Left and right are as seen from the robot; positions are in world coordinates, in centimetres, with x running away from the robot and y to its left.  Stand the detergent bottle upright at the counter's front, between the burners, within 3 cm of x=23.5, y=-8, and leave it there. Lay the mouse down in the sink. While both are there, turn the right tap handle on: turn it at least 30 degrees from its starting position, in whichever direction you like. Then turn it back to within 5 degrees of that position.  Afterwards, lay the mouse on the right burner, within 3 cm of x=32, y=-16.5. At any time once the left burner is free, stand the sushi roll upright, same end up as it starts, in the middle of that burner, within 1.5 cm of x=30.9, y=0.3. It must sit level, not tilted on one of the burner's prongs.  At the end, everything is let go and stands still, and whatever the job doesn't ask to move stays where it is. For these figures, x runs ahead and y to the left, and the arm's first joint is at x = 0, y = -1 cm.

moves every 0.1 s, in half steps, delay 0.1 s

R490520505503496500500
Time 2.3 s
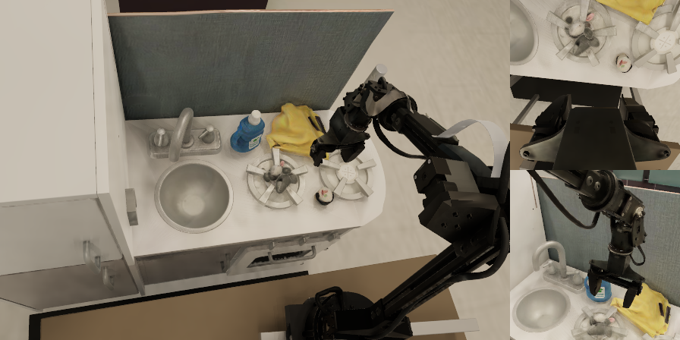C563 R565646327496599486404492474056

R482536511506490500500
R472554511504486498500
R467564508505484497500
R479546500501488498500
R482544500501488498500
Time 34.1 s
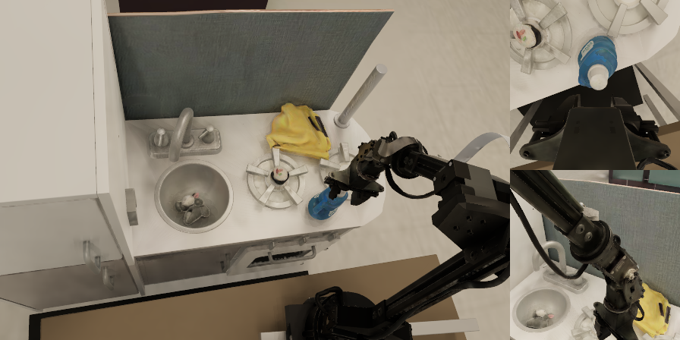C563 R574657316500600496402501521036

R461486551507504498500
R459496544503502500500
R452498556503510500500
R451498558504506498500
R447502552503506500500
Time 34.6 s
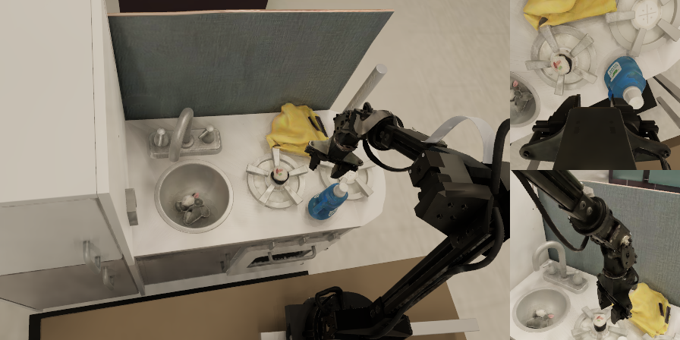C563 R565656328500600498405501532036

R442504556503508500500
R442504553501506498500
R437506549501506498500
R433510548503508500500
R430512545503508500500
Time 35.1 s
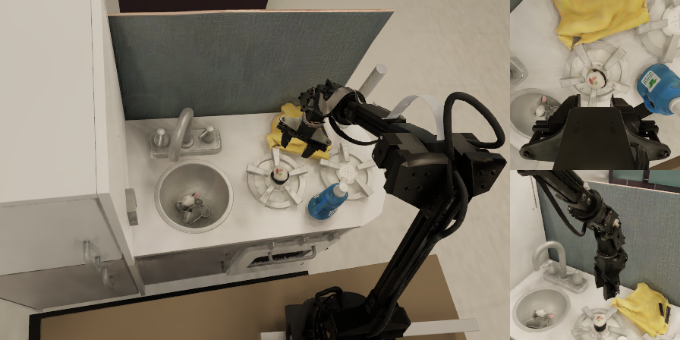C563 R552658339500600498410501543036

R429512539503508500500
R428514535503508500500
R423516534501508498500
R448510524
R446512520503504500500
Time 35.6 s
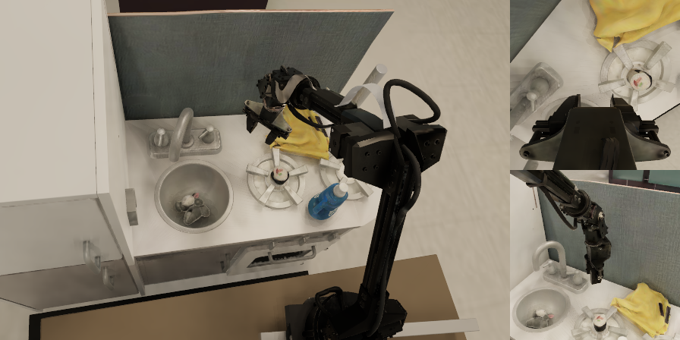C563 R537663346500600498415502553036

R437512525504510498500
R424516527503508500500
R442512516503502500500
R447516515503504500500
R443516520503508500500
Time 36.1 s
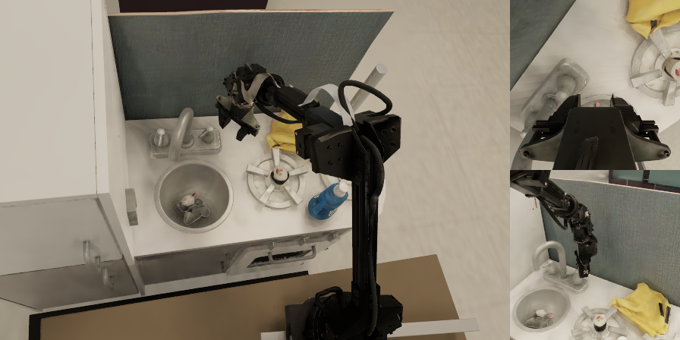C563 R524668350500600498421502561036

R445518518503506500500
R453516512503504500500
R470516511
R482516508
R487516510
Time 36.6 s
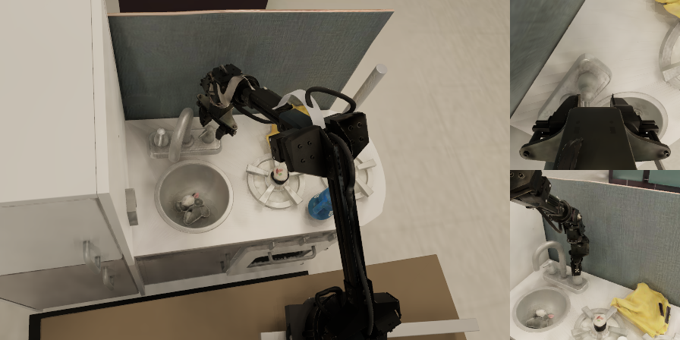C563 R516674352500600497425502566036

R487510510503500500500
R487508510
R485508508
R487506510
R485506511506500500500
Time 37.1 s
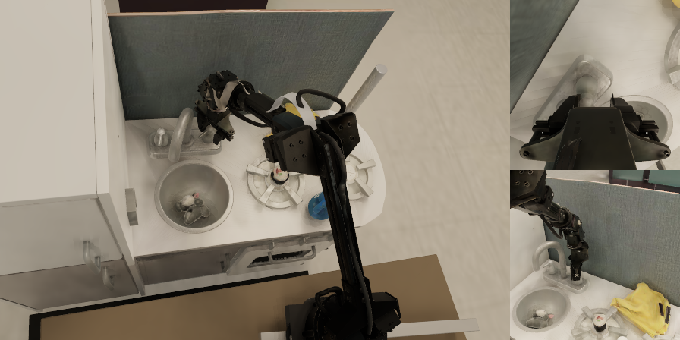C563 R515678351501600496425504566036

R488500511
R488494511506498502500
R491492511504498501500
R491492511
R491492511506496500500
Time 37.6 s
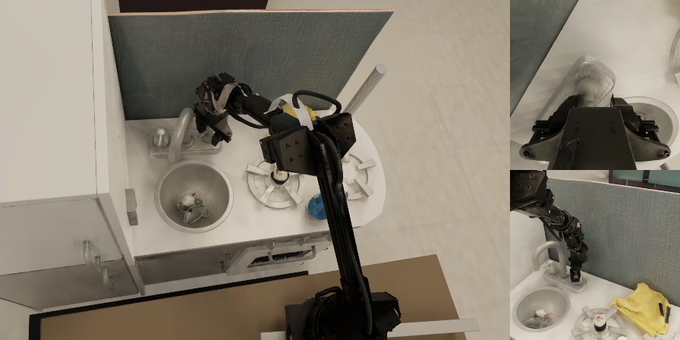C563 R515680352501600496426503568036

R489490509506496500500
R493492505
R495494503
R499496504
R499496504
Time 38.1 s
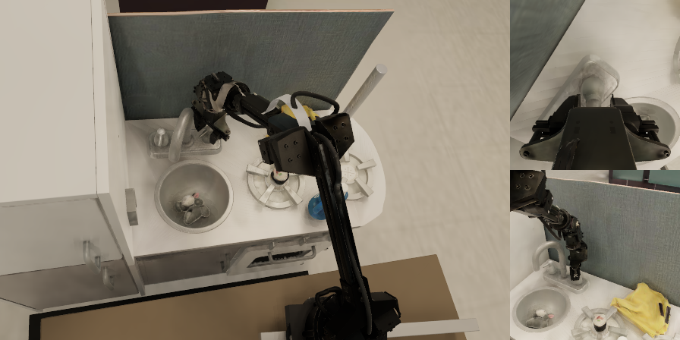C563 R514679352501600498425502567036

hold
hold
hold
R500500500500500500464
R502500501500500500464
R500500500500500500478
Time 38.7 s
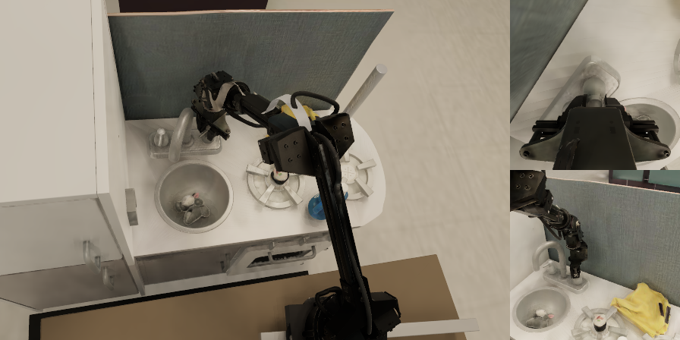C563 R514679353501600498425502566019

R500500500500500500484
R500500500500500500484
R500500500500500500484
R500500500500524500490
R499498502502546501490
R500500500500560500490
R501500498500572500490
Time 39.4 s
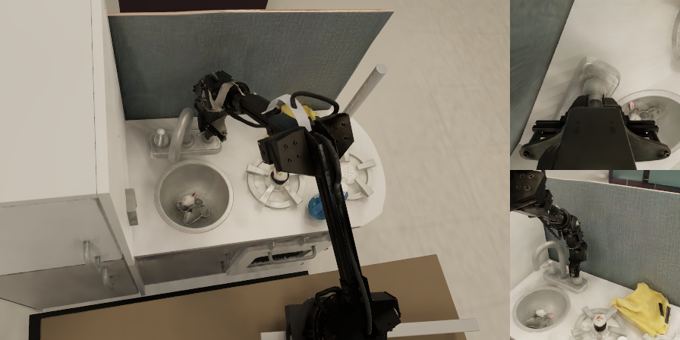C563 R513679353501600499443501582017

R500502497500558500490
R501502498500544500490
R503502497498522499490
hold
hold
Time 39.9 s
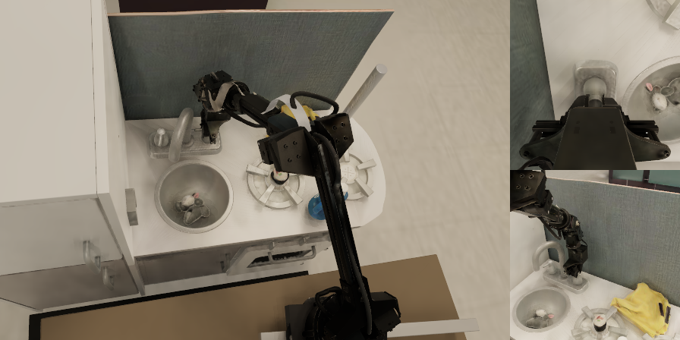C563 R513679353500600500481500598017

R501502496
R501502496
R500500497500478500490
R501500498500456500490
R501502498497438500490
R501502498497428500490
R500500500500438500490
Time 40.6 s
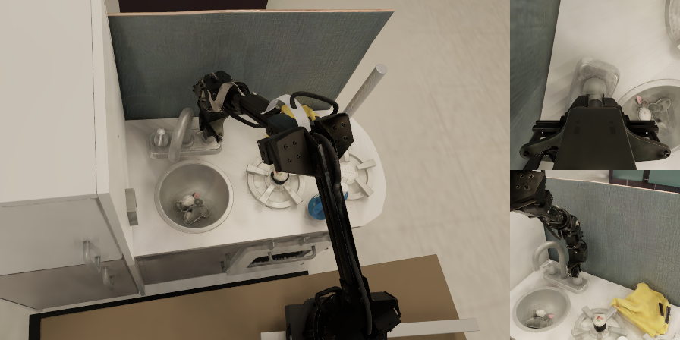C563 R513679353501600499447502585017

R500500500502452501490
R499500502502474501490
hold
hold
hold
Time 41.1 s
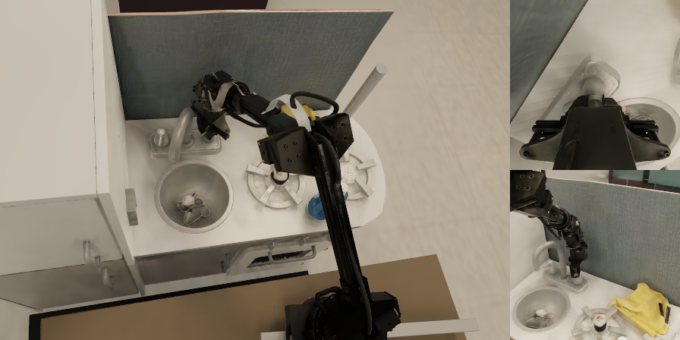C563 R514679353502600498425502566017

R500500500499500502520
R501502498499500502520
R500500500500500500515
hold
hold
hold
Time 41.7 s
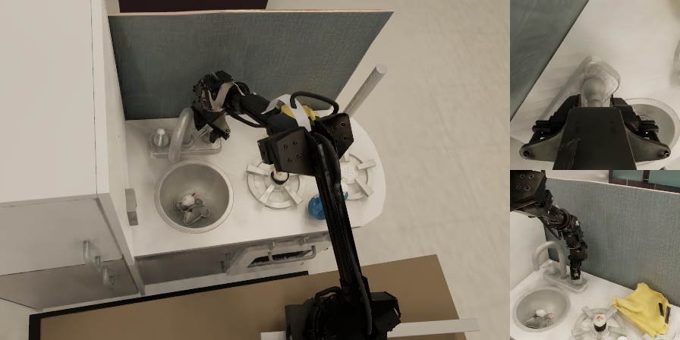C563 R514679353502600498425502566035

hold
R501476498500500500521
R503452497500500500521
R521452481502500501511
R544466461
R552490445
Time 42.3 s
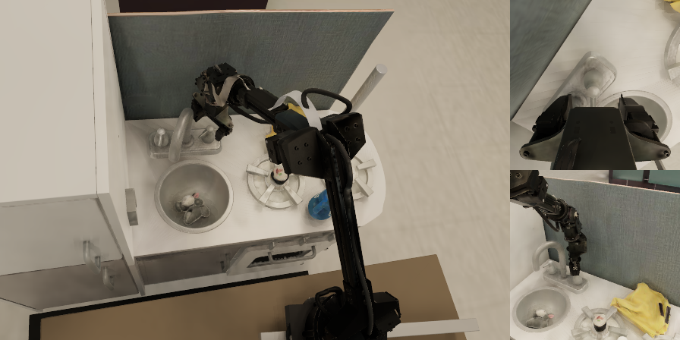C563 R515672351501600500424501565055

R549500442
R535502462
R516506466498488499500
R503516460500476500500
R498522453497468500500
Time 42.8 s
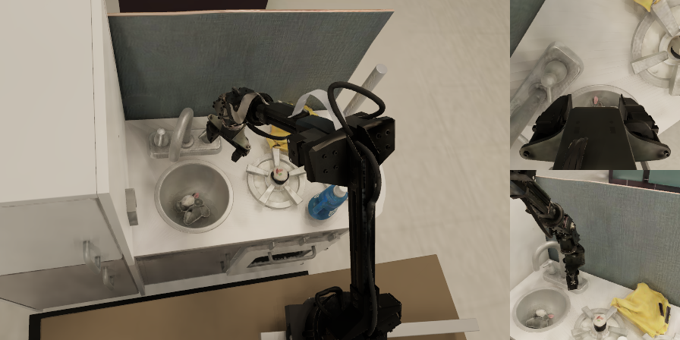C563 R522673341501600500420501560055

R491520455497462500500
R482520456498462499500
R481522457498462499500
R480522459498460499500
R481526457496460499500
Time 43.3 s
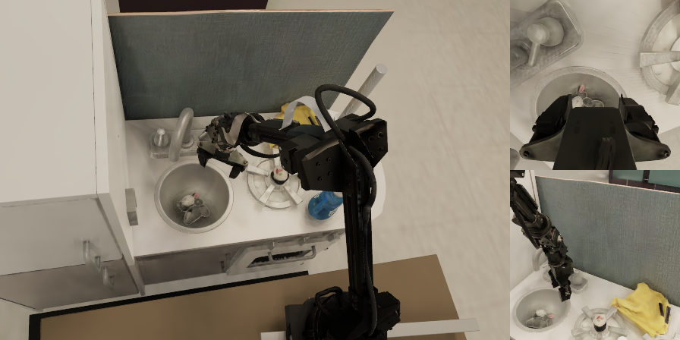C563 R519678332501600501405500530055

R481526457496460499500
R481530457497462497500
R484532454495462496500
R484534454495460496500
R485534459497464497500
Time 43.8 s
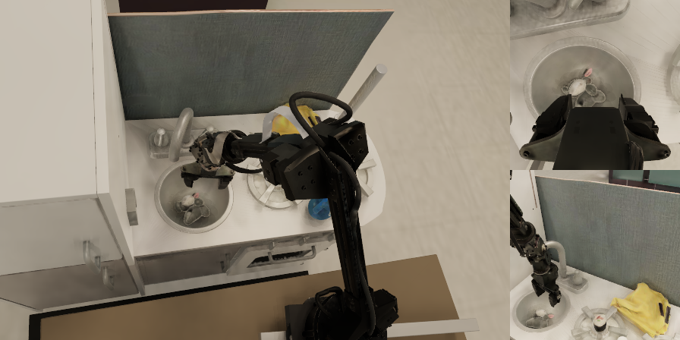C563 R513682325500600502400500494055

R490530465497468497500
R495526469495474496500
R501518477495488496500
R503520481495490496500
R503520484497488497500
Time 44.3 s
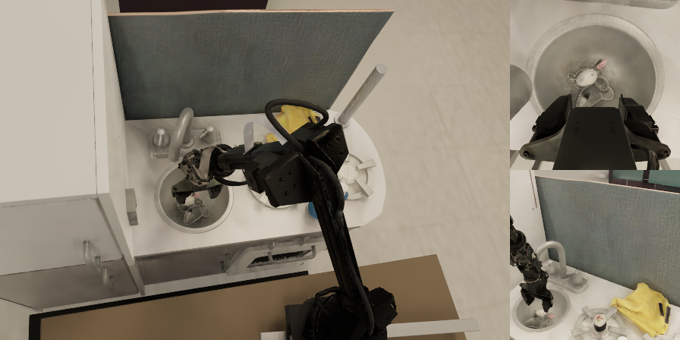C563 R510687320500600501404500473055

R503522484497488497500
R502520486498488499500
R500520487498488499500
R502520486497488497500
R502514489497492497500
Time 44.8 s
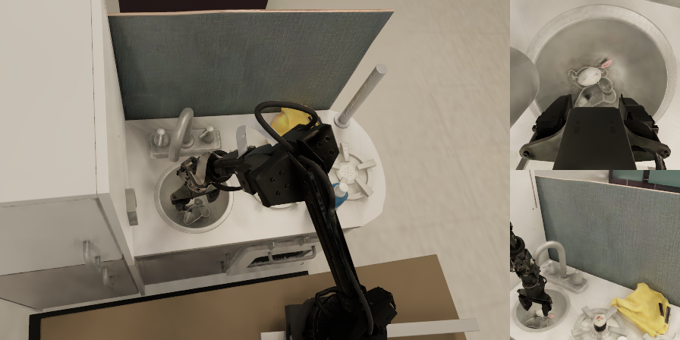C563 R510691318500600501407501463055

R502506494
R501504496
R501504496
R504506495
R505506494
R501504496
hold
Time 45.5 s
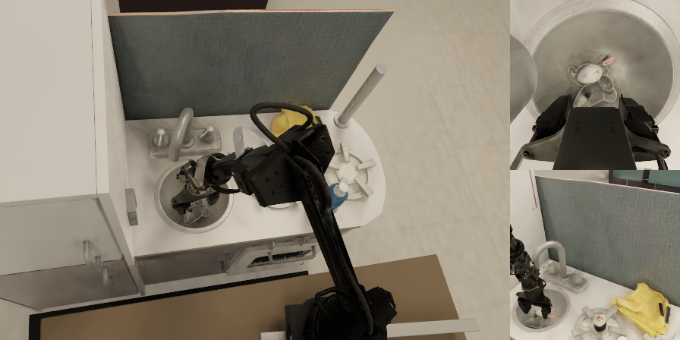C563 R510692317501600500408501461055

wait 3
R499516502500502500500
R496532505
R497538503500504500500
R495530506
R495524506
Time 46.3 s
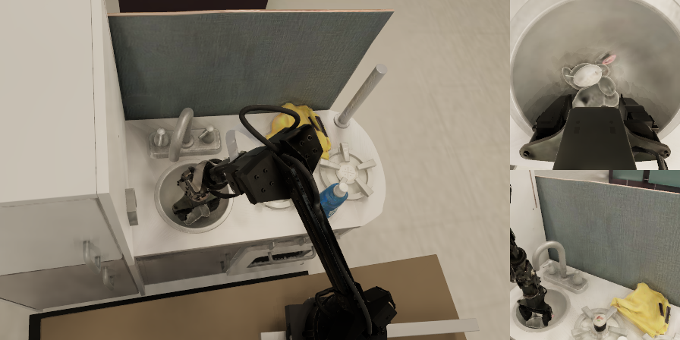C563 R511698316503600498408502461055

R495520506
R495510506502502501460
R497506503500500500460
R497502503500500500460
R497502503502502501460
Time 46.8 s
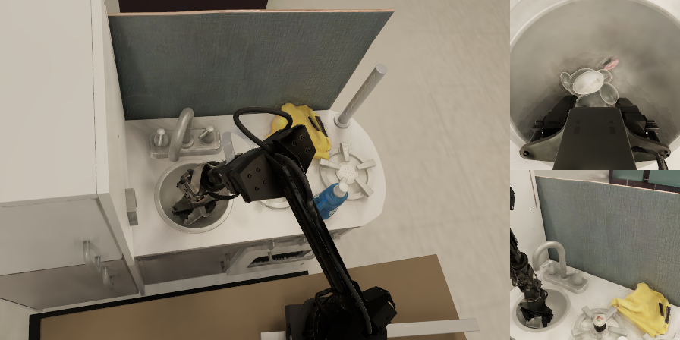C563 R511701316502600499408502461045

R496500505502502501460
R500486500
R504472495
R504440495
R501412498
R500438500
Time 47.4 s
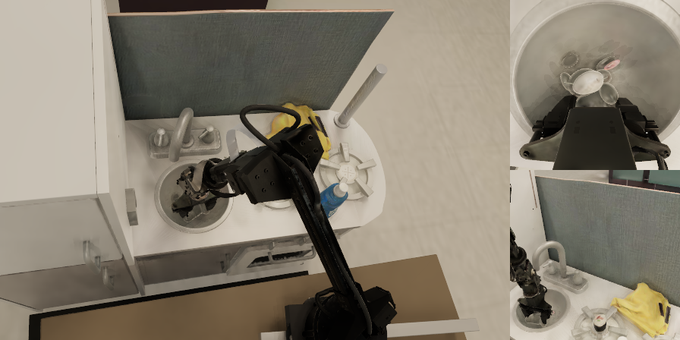C563 R510695317502600500408501461044

R500474500
R505494494
R508498491
R508498491
R507498492
R504496495
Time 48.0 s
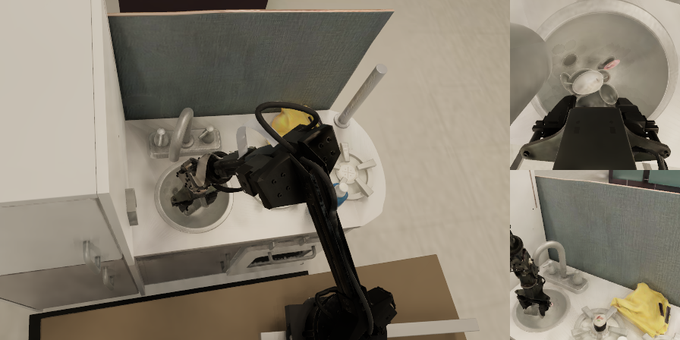C563 R510690317501600501408501461044

R501496498
hold
hold
hold
R514478512
R525458524
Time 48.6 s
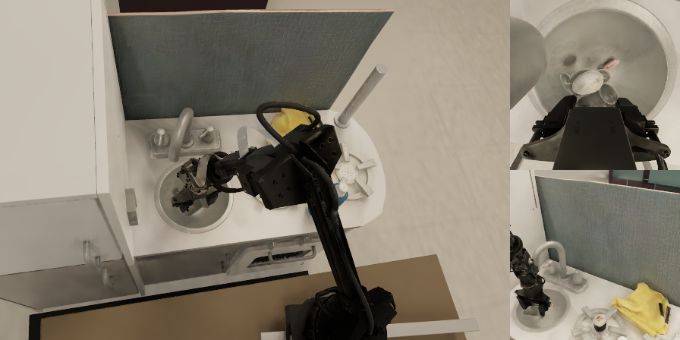C563 R510689317501600500408501461044

R536452538
R549458550
R544474541
R544476541
R550474546
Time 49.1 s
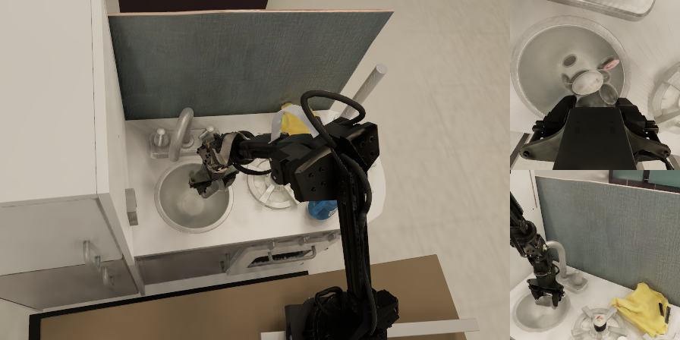C563 R518680324501600500408501460044

R543476542
R546478542503504503490
R556476543
R546480539
R550482537506506502490
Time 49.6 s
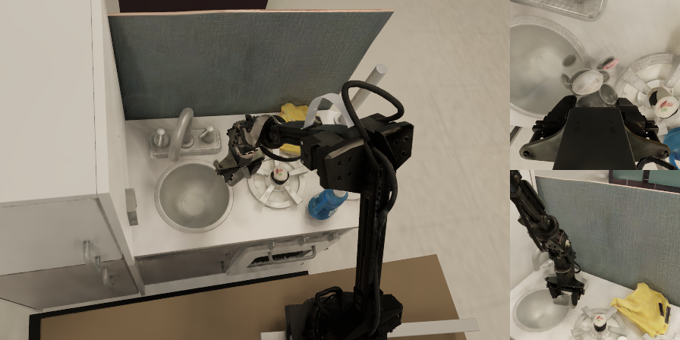C563 R530675330502600497408501460044

R561484536
R549486532
R554490526
R564490523
R553492519
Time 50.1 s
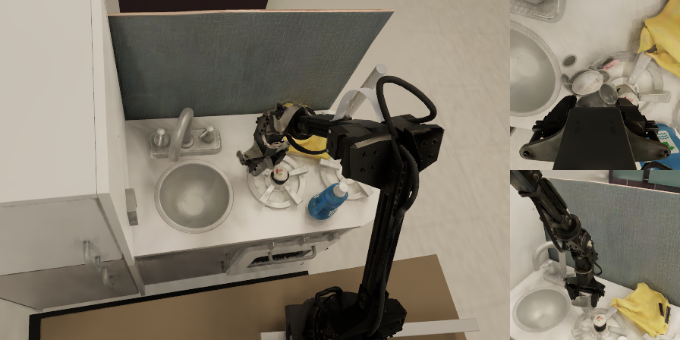C563 R542673335501600498409501460044

R557496517
R569498515
R555498513
R557500510
R569502506
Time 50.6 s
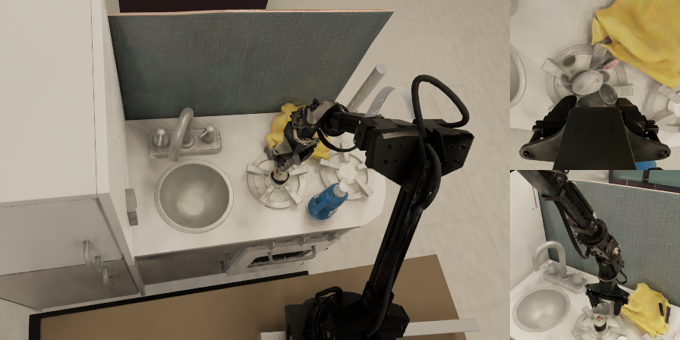C563 R555672338501600499408501461044

R553500506
R560502504
R568504503
R556504503
R560506504
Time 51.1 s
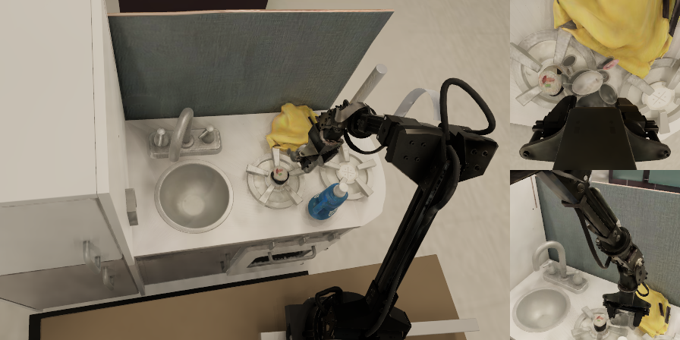C563 R568672338501600499408501460044

R570504507
R556506506
R562508508
R572506511
R560504510
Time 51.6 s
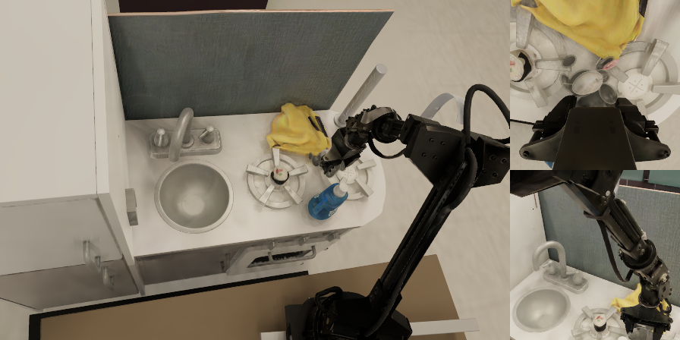C563 R580673337501600499409500460044

R564512508
R572518511
R560518507
R547528503
R540540508
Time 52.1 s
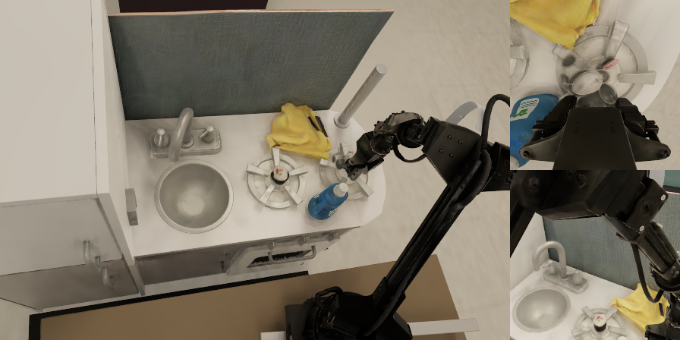C563 R593676338500600499408500461044

R528544508
R516540506
R511520509501500498514
R511508509501498498512
R509502511504500498510
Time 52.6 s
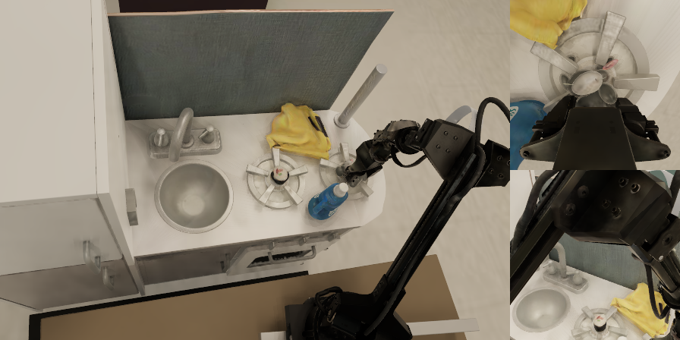C563 R596683338499600497408498462049

R509502511
R509502508
R509502508
R508502507
R506480505
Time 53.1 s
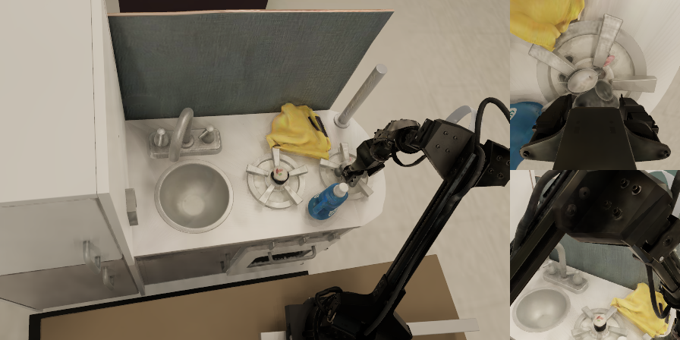C563 R597683338500600498408499462055

R502460501
R503436503
R502420501
R500408500
R503402497
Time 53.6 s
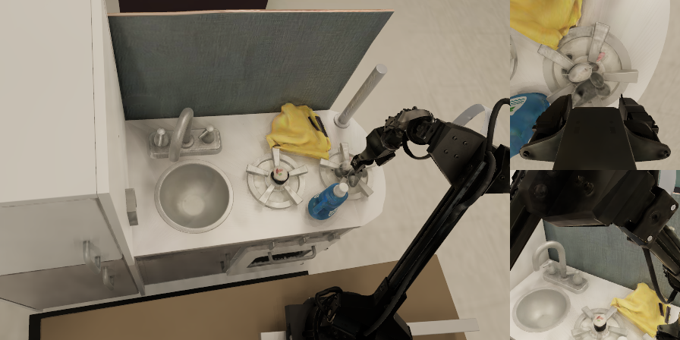C563 R598671340500600499408500462055

R503438497
R500476497
R500496494
R498498493
R497498495
R498500493
R500498494
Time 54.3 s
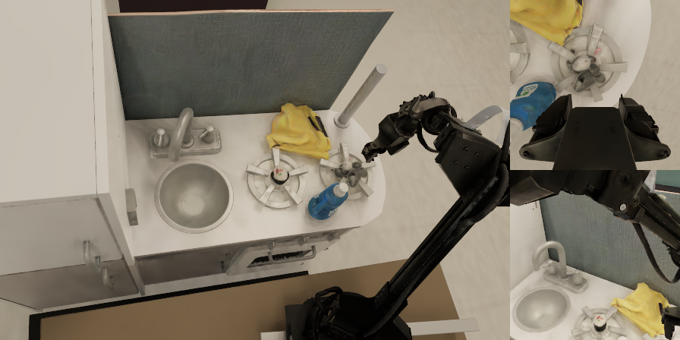C563 R598661341501600501408501462055

R498498496
R498500496
R498500496
hold
hold
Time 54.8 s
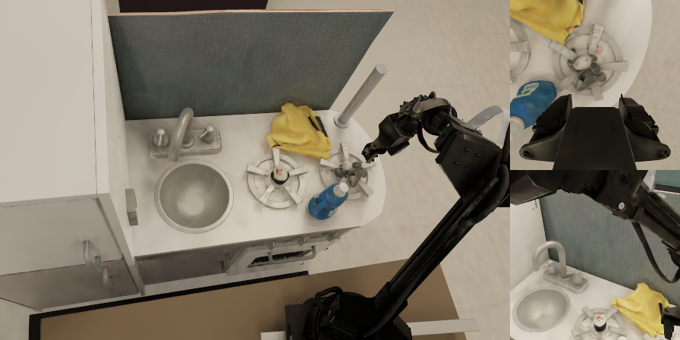C563 R598661340501600500408501462055

hold
hold
hold
hold
hold
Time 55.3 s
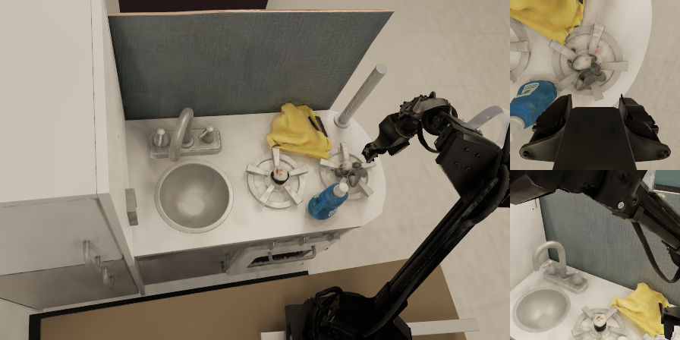C563 R598661340501600500408501462055

hold
hold
hold
hold
hold
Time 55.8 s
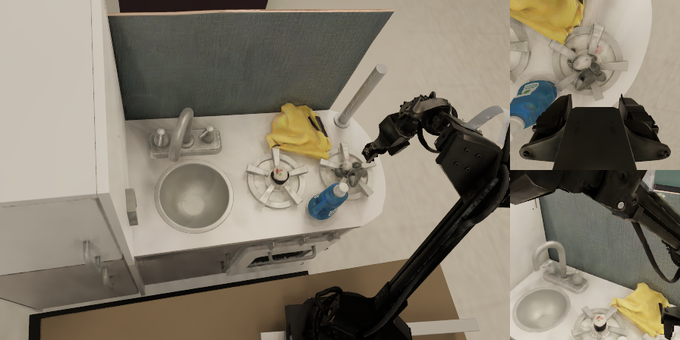C563 R598661340501600500408501462055

done
